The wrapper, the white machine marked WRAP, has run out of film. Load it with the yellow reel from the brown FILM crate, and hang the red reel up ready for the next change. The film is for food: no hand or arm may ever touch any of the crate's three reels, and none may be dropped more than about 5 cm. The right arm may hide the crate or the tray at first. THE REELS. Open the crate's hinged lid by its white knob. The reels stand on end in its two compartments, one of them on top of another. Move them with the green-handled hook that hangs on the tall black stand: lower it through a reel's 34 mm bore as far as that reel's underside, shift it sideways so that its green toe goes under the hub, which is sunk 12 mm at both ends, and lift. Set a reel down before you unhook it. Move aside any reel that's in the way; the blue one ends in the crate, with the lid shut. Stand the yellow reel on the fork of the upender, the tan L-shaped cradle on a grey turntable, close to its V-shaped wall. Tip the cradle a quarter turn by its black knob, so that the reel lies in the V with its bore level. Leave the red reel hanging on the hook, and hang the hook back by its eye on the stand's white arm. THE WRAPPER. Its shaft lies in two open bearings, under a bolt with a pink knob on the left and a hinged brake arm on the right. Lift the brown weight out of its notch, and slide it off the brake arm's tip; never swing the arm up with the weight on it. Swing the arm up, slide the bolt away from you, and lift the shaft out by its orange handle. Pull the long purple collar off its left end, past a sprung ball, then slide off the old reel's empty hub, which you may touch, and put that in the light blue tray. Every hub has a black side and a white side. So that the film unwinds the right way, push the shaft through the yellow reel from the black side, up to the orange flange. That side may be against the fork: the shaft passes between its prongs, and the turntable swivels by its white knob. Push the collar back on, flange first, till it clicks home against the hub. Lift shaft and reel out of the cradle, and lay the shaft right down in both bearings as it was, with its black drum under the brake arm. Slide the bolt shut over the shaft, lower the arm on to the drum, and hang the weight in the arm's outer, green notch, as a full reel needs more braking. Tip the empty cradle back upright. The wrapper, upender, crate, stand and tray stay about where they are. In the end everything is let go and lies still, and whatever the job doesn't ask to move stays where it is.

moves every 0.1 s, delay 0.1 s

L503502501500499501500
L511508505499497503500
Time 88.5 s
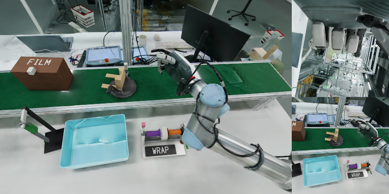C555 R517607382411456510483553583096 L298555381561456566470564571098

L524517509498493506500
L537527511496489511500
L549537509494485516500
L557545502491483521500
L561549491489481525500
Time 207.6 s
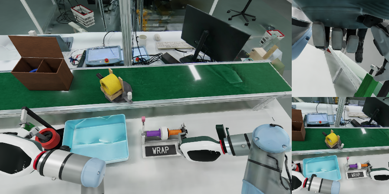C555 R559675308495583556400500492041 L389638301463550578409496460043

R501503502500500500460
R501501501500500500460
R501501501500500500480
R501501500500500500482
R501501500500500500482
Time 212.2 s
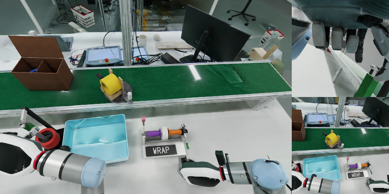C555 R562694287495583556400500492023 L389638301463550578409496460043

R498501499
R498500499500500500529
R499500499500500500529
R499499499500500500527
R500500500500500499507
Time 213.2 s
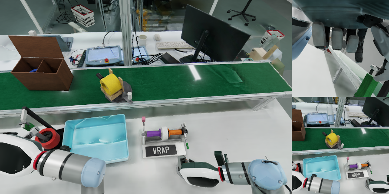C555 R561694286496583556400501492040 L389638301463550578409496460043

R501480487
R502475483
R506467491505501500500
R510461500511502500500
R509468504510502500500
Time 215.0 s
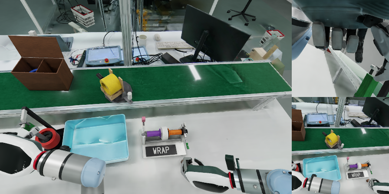C555 R563680285496576565400500493040 L389638301463550578409496460043

R488484525532497504500
R491480526536498504500
R496477523537499503500
R501478519533500501500
R504482513526501500500
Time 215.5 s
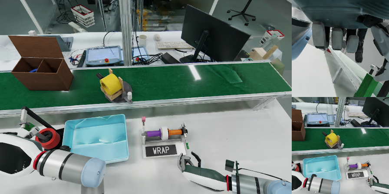C555 R559675292491551585400498491040 L389638301463550578409496460043

R504488508517501500500
R503494504510501500500
R502497502505501500500
R502499501
hold
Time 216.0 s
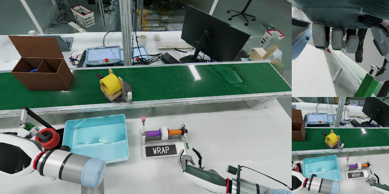C555 R560672294492535593400499491040 L389638301463550578409496460043

hold
hold
hold
hold
hold
R499503506500499500487
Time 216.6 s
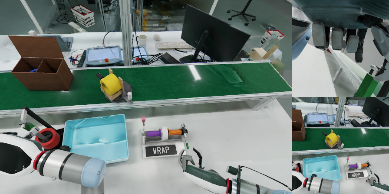C555 R561672295492534594400500492040 L389638301463550578409496460043

R499505511500499500487
R498506517500500500494
R497506521
R497506520
R498505517
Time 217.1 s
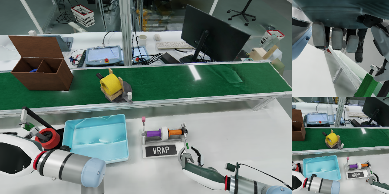C555 R560673298492534594400500491029 L389638301463550578409496460043

R498504513
R499502509
R499501505
R499500503500500500478
R499499502500500500478
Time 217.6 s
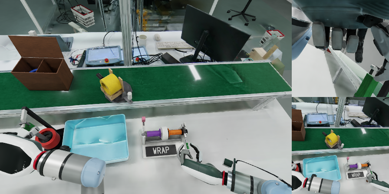C555 R560674301492535593400500491024 L389638301463550578409496460043

R499499501500500500492
R499499501500500500505
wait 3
R500491500505500501500
R500483499509500501500
R500476500514500501500
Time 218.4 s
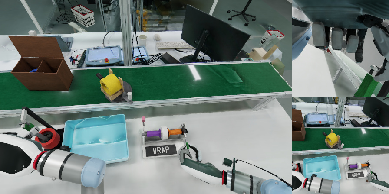C555 R560674302492534594400500491007 L389638301463550578409496460043

R500471501516500501500
R499469504518500501500
R499468506519500502500
R499468508519500502500
R499468510518500502500
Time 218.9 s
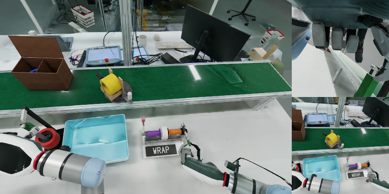C555 R560666303492517598400500492008 L389638301463550578409496460043

R499470513513500501500
R499472515509500501500
R499474518499500500500
R499474520492500499500
R499479519486500499500
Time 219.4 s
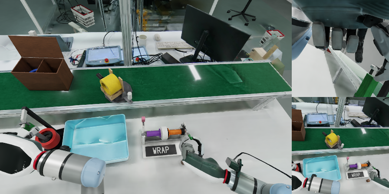C555 R559657307492506599400500491008 L389638301463550578409496460043

R499482518484500499500
R499485517483500499500
R499487516482500498500
R499489515482500498500
R500490514482500498500
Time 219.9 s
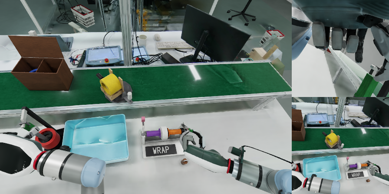C555 R559652313492521597400500491008 L389638301463550578409496460043

R500492514482500498500
R500492513482500499500
R500493514483500499500
R500494514483500499500
R500495514483500498500
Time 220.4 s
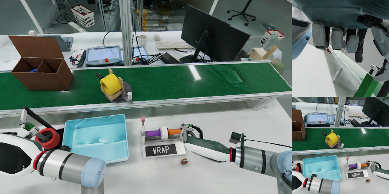C555 R558649317492539592400500491008 L389638301463550578409496460043

R500495515483500498500
R500496515482500498500
R500497515482500498500
R500498515482500498500
R500498515482500498500
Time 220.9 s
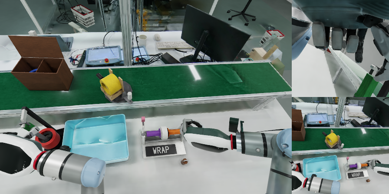C555 R558647322492555583400500491008 L389638301463550578409496460043

R500499515482500498500
R500500515482500498500
R500501515482500498500
R500501515482500498500
R500502515481500498500
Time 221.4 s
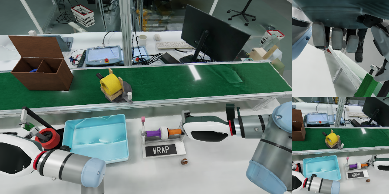C555 R557647327493569572400500491008 L389638301463550578409496460043

R500503516480500498500
R500503514482500498500
R501505511485500498500
R501506509488500498500
R501505505491500499500
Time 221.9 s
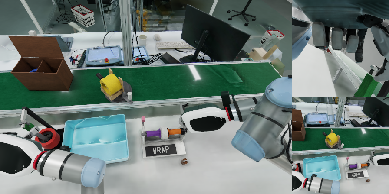C555 R557647332494581558400500491008 L389638301463550578409496460043

R501505503494500499500
R501504500496500499500
R501504499
R502504498499500499533
R502504498499500500533
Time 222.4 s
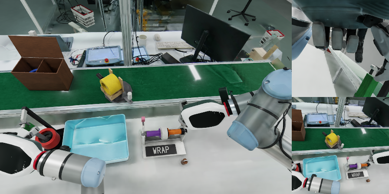C555 R557647333495585553400500491011 L389638301463550578409496460043

R501502499500500500521
R500502499500500500506
R500502499
hold
hold
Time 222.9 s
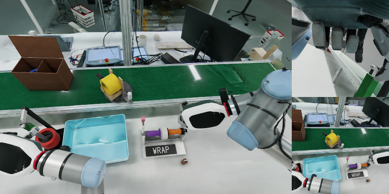C555 R557648333495585553400500491032 L389638301463550578409496460043

R500494496
R500488492
R501479487
R501473483
R501476487
